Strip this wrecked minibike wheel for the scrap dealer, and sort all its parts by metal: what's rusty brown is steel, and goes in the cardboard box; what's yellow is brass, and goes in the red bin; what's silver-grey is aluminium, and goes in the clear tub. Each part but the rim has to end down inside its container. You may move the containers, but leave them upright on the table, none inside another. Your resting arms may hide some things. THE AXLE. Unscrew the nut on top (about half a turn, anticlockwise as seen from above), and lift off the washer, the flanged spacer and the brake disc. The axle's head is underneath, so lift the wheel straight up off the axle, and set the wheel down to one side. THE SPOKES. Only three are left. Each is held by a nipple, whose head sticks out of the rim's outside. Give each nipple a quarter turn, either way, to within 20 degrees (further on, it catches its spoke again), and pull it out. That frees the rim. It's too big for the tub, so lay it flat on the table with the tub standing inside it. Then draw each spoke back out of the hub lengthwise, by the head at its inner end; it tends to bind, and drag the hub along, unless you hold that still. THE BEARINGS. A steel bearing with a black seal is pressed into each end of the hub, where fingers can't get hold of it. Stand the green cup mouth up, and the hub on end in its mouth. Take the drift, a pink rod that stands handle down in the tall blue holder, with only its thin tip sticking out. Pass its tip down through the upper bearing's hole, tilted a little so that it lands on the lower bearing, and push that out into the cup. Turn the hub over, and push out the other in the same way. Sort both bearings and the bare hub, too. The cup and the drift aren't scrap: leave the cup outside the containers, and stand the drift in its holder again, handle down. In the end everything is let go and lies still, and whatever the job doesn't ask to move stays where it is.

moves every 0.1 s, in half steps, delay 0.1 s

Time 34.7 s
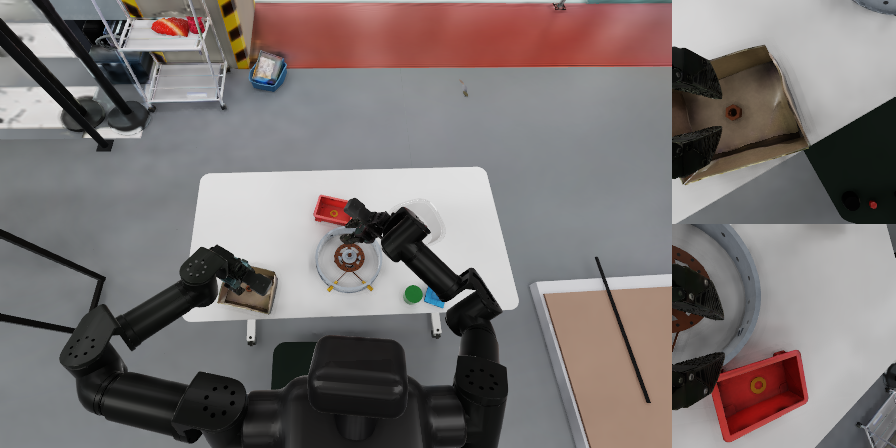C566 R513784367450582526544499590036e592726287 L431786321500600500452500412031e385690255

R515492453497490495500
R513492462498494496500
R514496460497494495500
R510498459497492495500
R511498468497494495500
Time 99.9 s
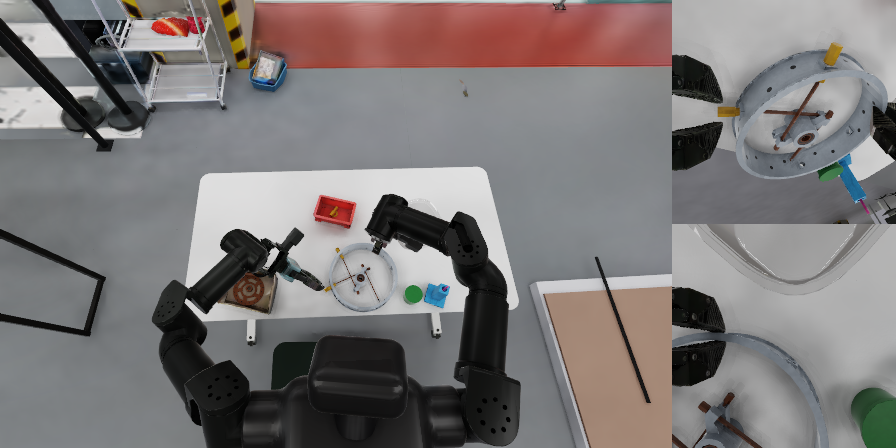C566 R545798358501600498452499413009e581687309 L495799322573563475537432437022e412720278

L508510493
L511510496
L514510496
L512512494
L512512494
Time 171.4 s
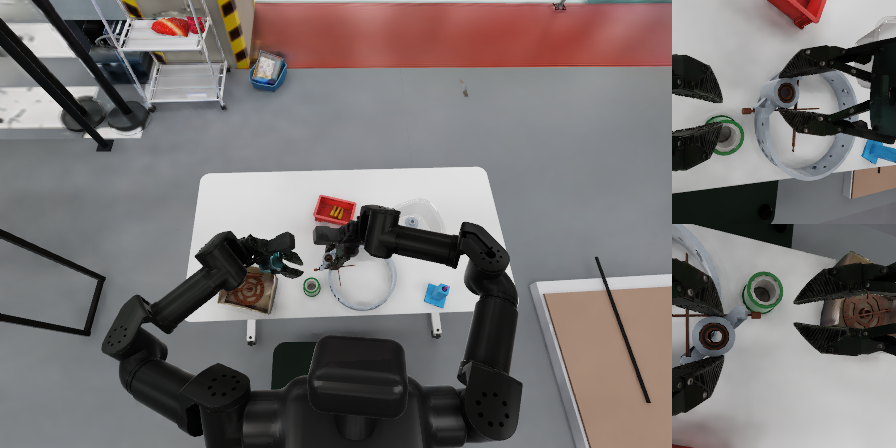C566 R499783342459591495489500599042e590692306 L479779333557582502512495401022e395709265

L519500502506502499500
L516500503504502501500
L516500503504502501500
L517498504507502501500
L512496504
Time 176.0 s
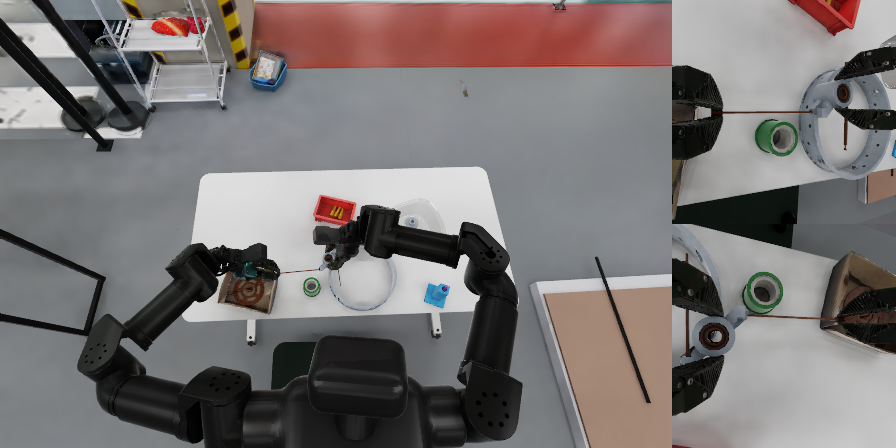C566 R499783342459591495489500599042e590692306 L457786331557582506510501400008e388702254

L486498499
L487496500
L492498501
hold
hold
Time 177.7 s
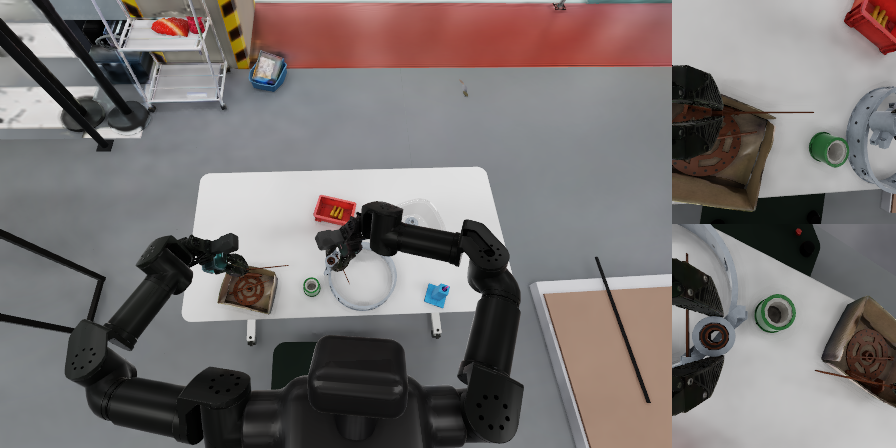C566 R501783339462591484460500592042e590689306 L429784333547588504517496402008e385695251

R508500493500476500490 L437494454501482506493
R505500497501486498490 L464496468500490503493
R504500495501486498490 L474498459502490501493
R503498493500480500490e498510499 L478498447504486498493
R505500494500482500490e498512499 L470500438503484500493
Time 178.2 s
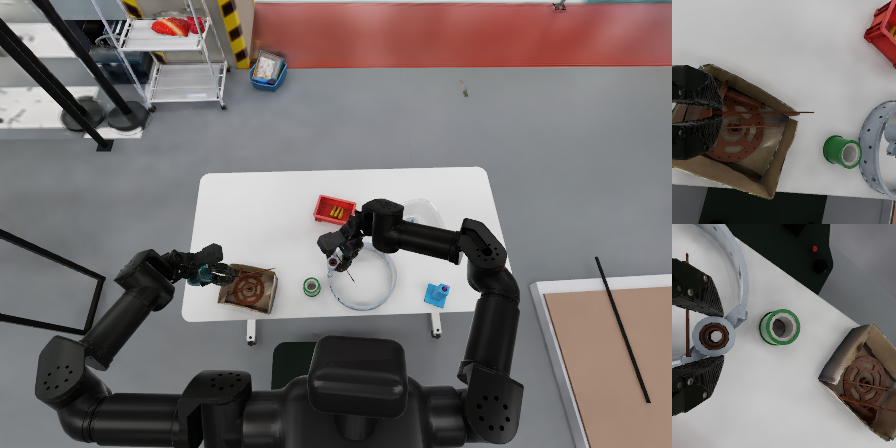C566 R503782338466592478444500583042e589689306 L419782324545589513530499405008e381684241

R502502494499486502490 L476502447503486500493
R501502496499492502490 L486502466500492500493
R505502494500482500490 L495504483
R510502485500468500490 L504502498
R513504487500462500490
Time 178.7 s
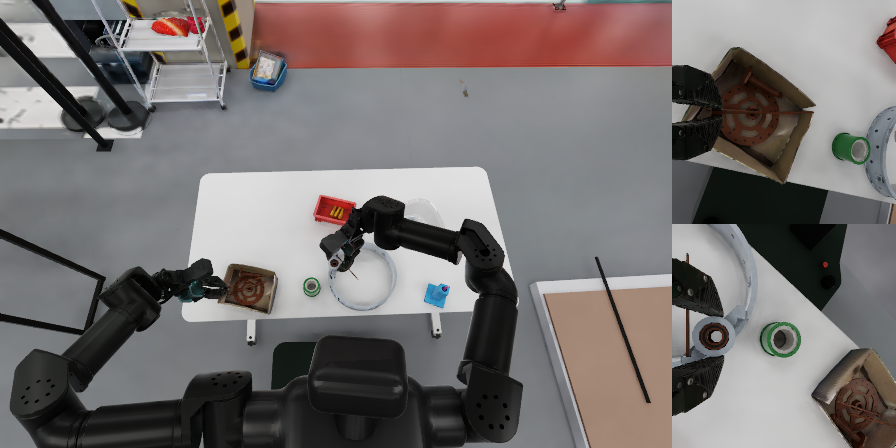C566 R504782336470591472431499572042e588690306 L416782317544588517536500407008e380675235

R512504489498462499490
R512504489498464499490
R510504488500464500490
R506504492500480500490
R505504491498480499490
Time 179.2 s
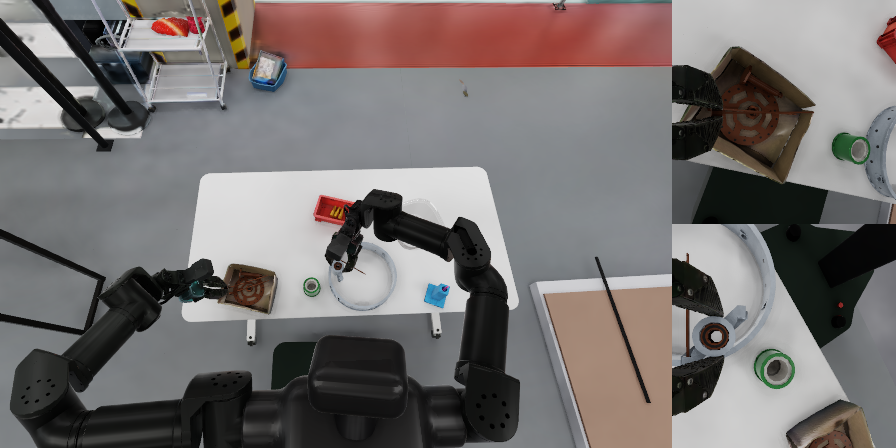C566 R507782334479591465413499550042e583692307 L416782317544588517536500407008e380675235

R510502488498470499490
R505502491500478500490e484520497
R506504492500480500490e484522497
R506502487499472502490
R503502493500478500490
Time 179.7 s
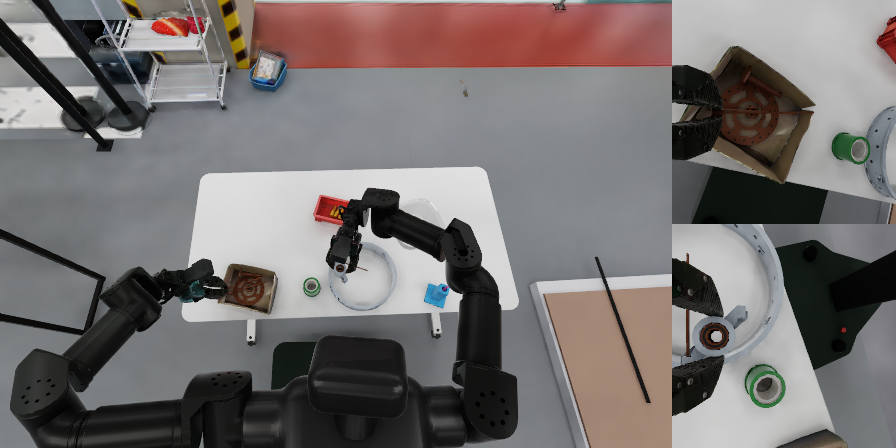C566 R510783332489591461404500527042e578695308 L416782317544588517536500407008e380675235

R497500497500492500490
hold
hold
R498500496
R498500496
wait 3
L500518500
L500532500
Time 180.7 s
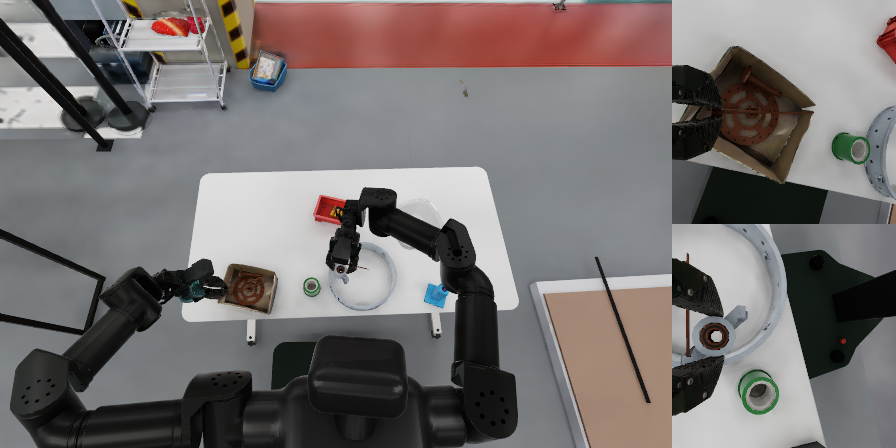C566 R510783331490591461403500523042e576696308 L416783317544588517536500407008e380676236

L497538497
L496522499
L497516500
L496516502
L497520500
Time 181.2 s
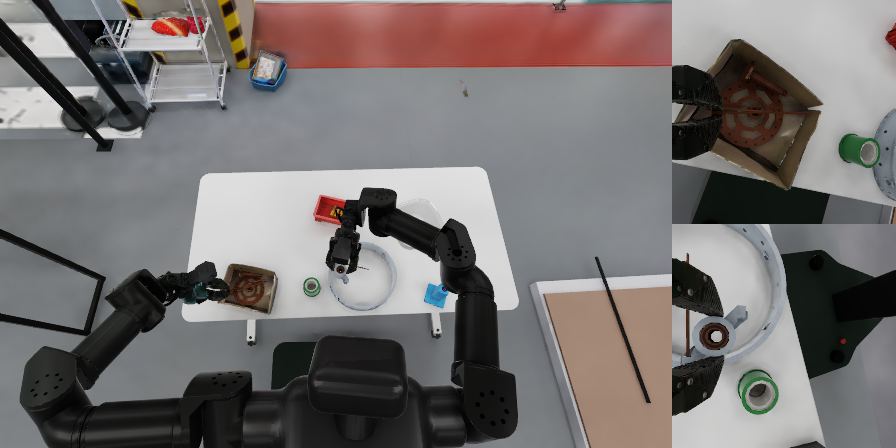C566 R510783331490591461403500523042e576696308 L416789317544588517536500407008e381679237

L497518500
L497516500
L497514500
L497516500
L497510500500502500514
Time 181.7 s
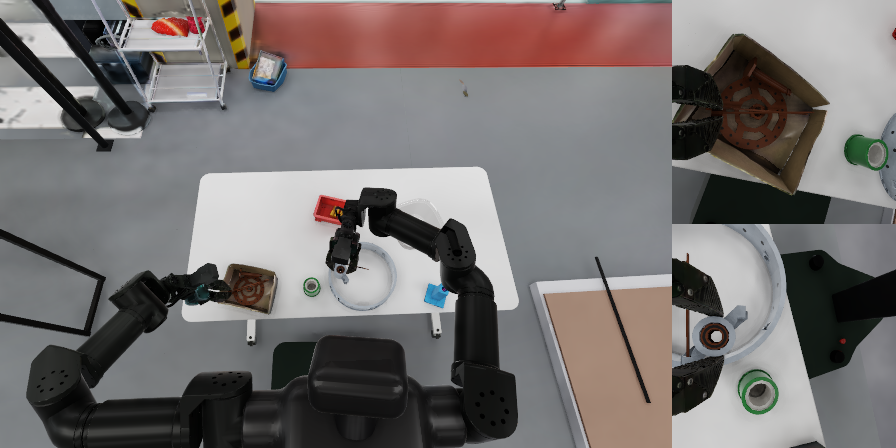C566 R510783331490591461403500523042e576696308 L416793317544588517536500407008e381682238

L497504500500502500511
L496500499500500500509
hold
hold
hold
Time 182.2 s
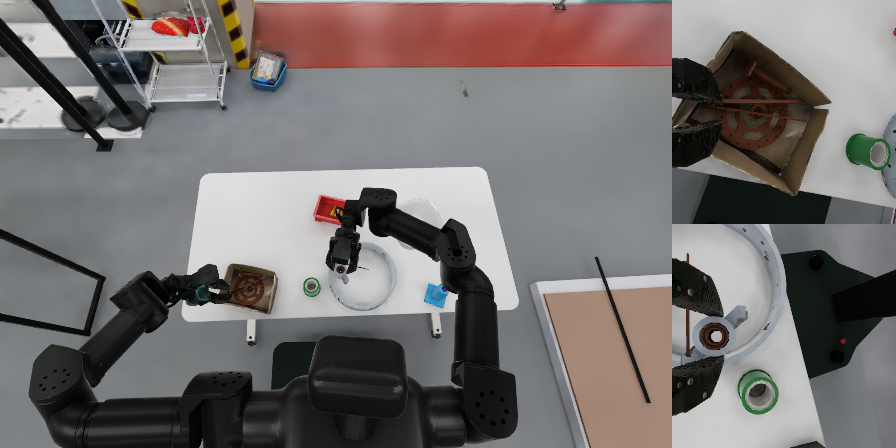C566 R510783331490591461403500523042e576696308 L416794317544588516536499407018e381683239

hold
hold
hold
hold
hold
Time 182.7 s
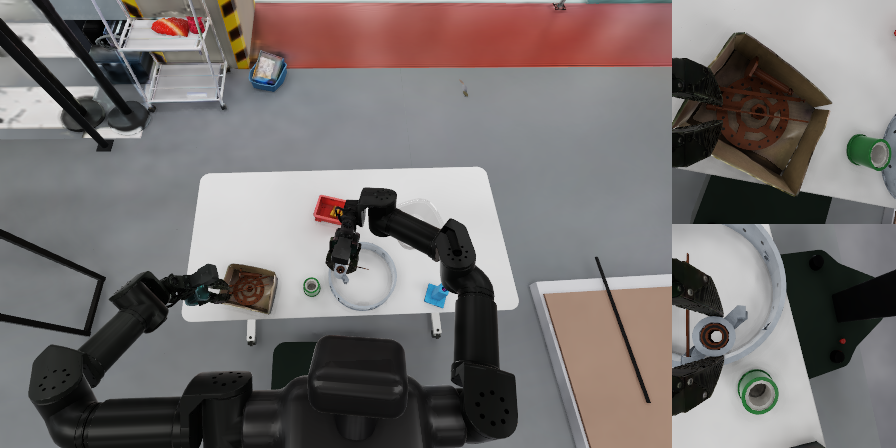C566 R510783331490591461403500523042e576696308 L416794317544588516536500407018e381682238

hold
hold
L504460501
L506422502500502500500
L532428518503510500500
L557460528504514498500
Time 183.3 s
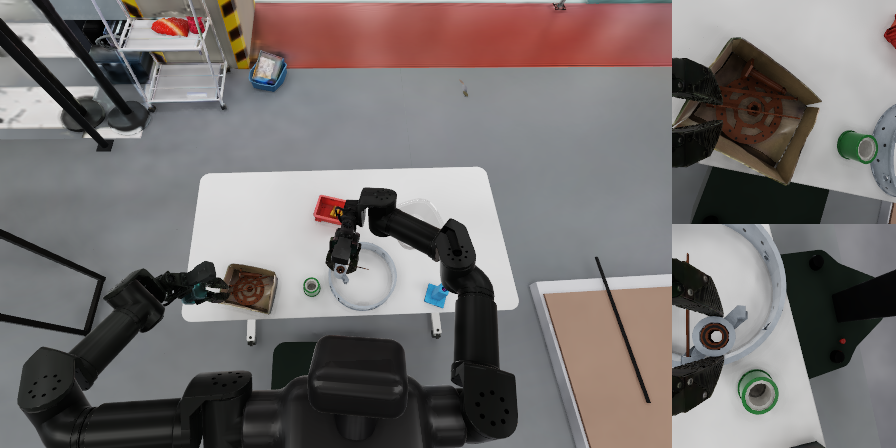C566 R510783331490591461403500523042e576696308 L417785317544588515535499406018e381679237

L576478527501516496500
L549484519503510497500
L549488522503510497500
L561492523501514498500
L579488530504518495500
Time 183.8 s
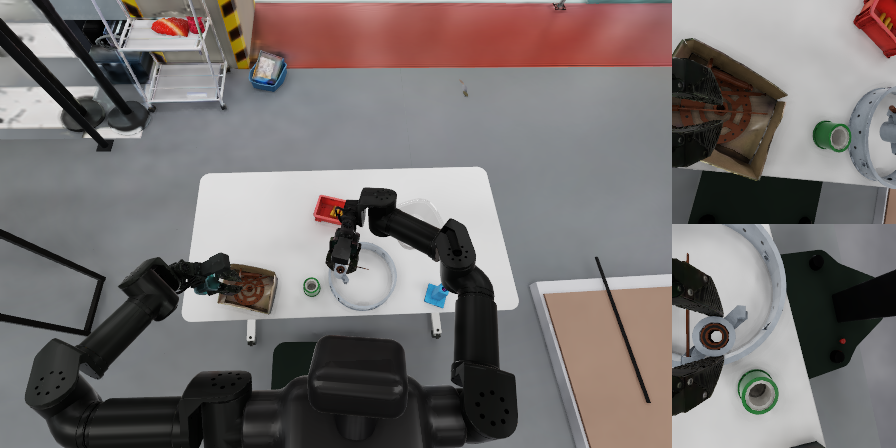C566 R510783331490591461403500523042e576696308 L432782322547588510524498403018e381684241

L554490523503512497500
L552492521503510497500
L562490524503514497500
L578488527501516496500
L554490523503510497500
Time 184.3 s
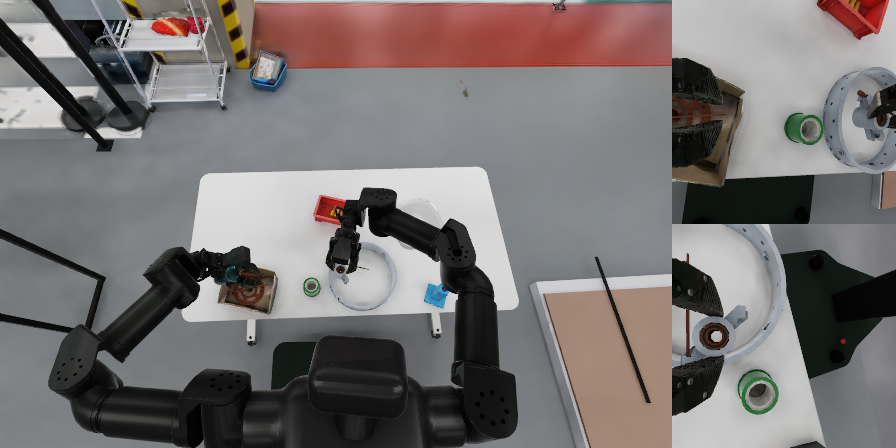C566 R510783331490591461403500523042e576696308 L447780327551586505512498401018e384694249

L554488523503512497500
L561490523501514498500
L576490530501516496500
L551492520503510497500e523538532
L549492522503510497500e525536530
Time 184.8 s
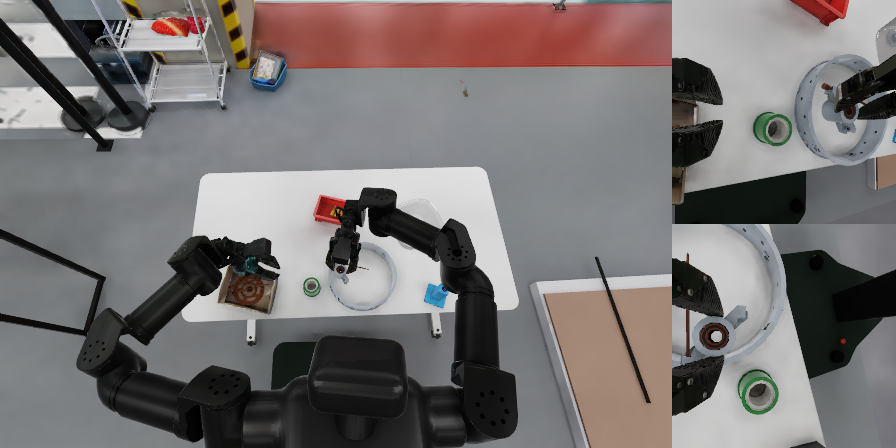C566 R510783331490591461403500523042e576696308 L460779331553585500502499400018e389702257

L562492522500514497500
L576490527501516496500
L551490523503510497500
L549492519501510498500
L559492522501512498500
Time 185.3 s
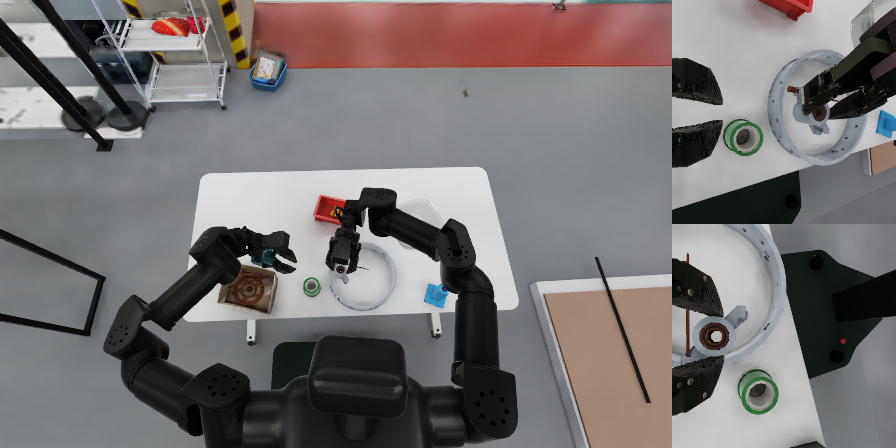C566 R510783331490591461403500523042e576696308 L473778336555584495492499400018e396709266

L571490526501514496500
L551492520501510498500
L542494518501510498505
L539494516501510498505
L537494514501508498500
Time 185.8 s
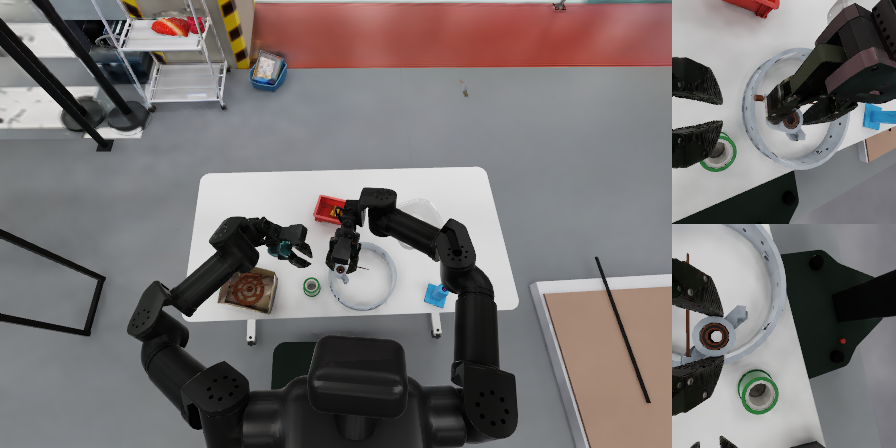C566 R510783331490591461403500523042e576696308 L486777340555583489482499402020e404713275

L528494513501506498500
L522494510
L518494509500504500500
L518496507
L517496508503504500500
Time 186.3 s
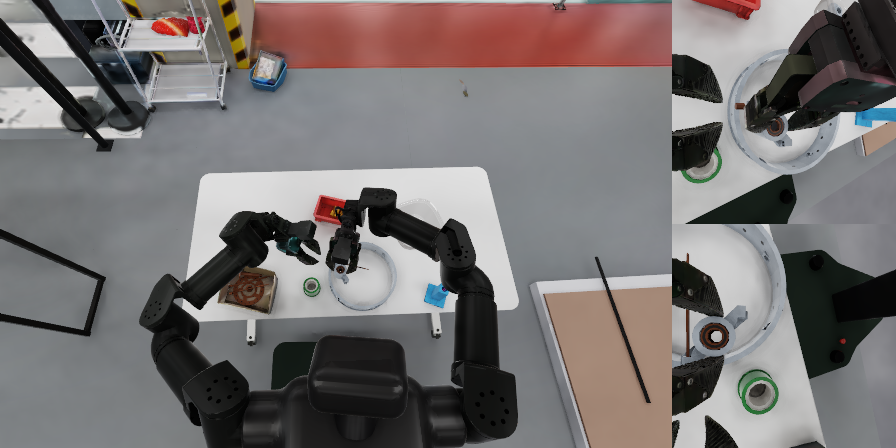C566 R510783331490591461403500523042e576696308 L492776342556582487478499402022e409714279

L515496507
L515496507500504500500
L511496506
L506496505
L502496504
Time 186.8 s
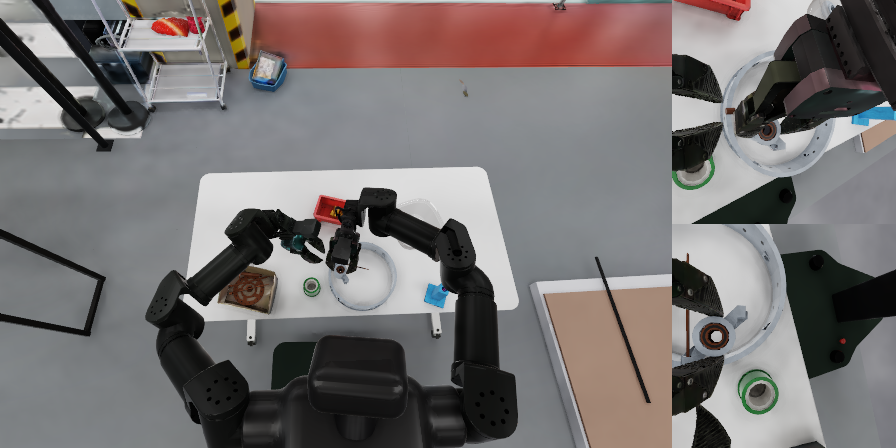C566 R510783331490591461403500523042e576696308 L495776343556582485476499403022e411715282

L502496501
L500496503
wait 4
L510512498
L517520495
L519524492
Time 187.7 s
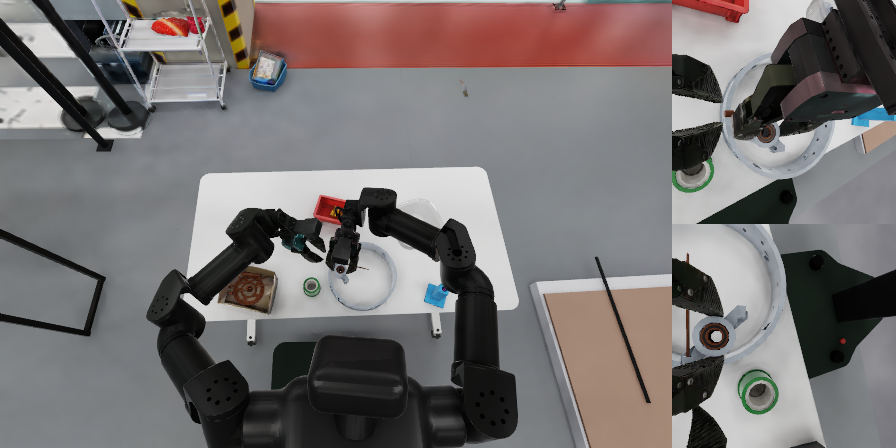C566 R510783331490591461403500523042e576696308 L496776343555582486475500403022e412715282

L513522493
L508516496
L505514497
L507514498
L508516496
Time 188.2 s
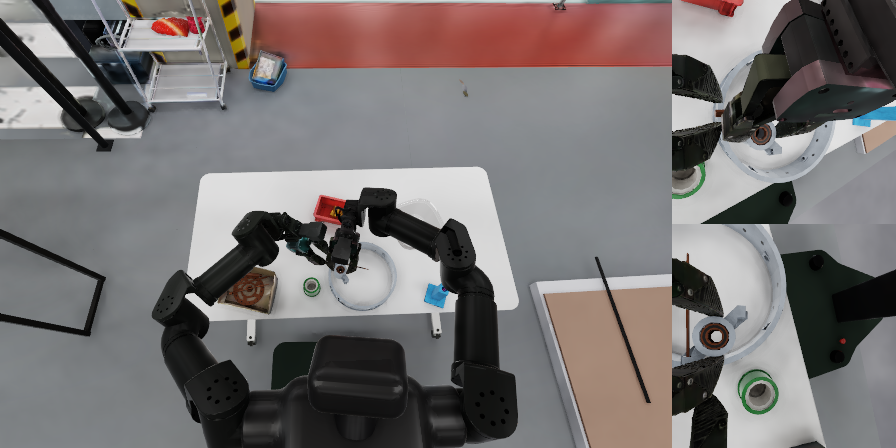C566 R510783331490591461403500523042e576696308 L499780342555582486475500403022e414717282

L508516496
L508516496
L505512497500500500478
L503506497500500500478
L498504499500500500484
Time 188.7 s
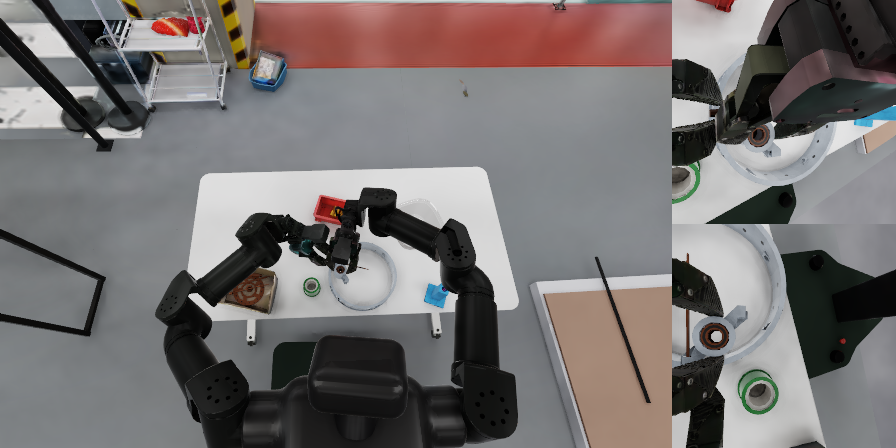C566 R510783331490591461403500523042e576696308 L501782342555582486475500403012e415718282

L498502499500500500493
L498504499500500500493
L498504499500500500493
hold
hold
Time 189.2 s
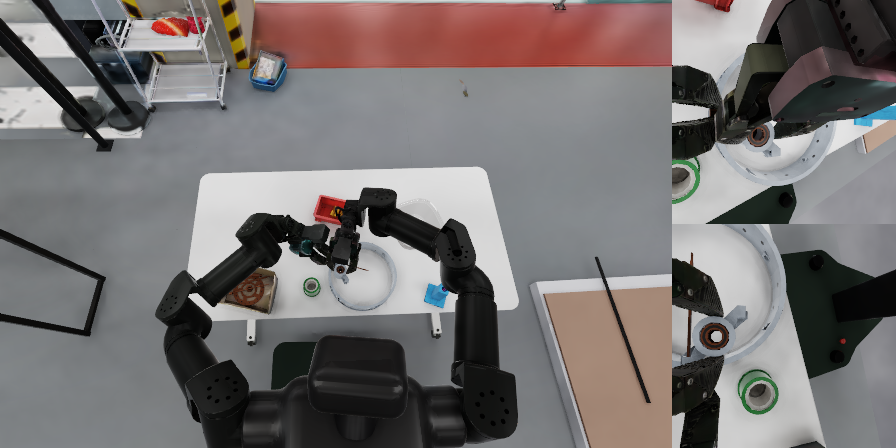C566 R510783331490591461403500523042e576696308 L501782342556582486475500403008e414717282

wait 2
L472502506
L446502513
L427502518
L428502517
L431500516
L432498517
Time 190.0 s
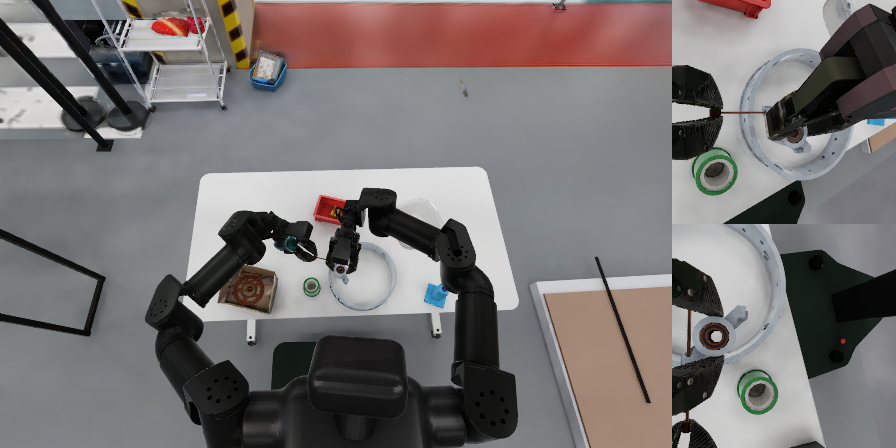C566 R510783331490591461403500523042e576696308 L487783345555582486475500403008e410715280

L439496515
L448496514
L460494512
L478492508
L484492507
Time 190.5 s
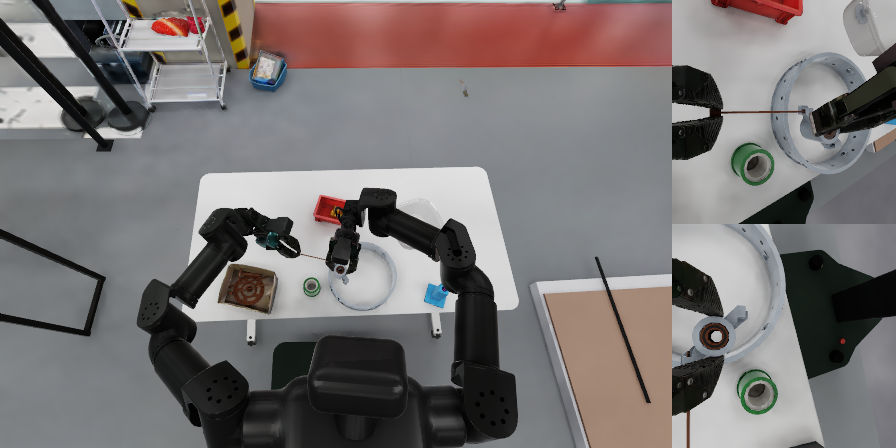C566 R510783331490591460403500523042e576696308 L473784348555582486476499403008e407713278

L484492507
L481492508
L487492507
L489492507
L489492507
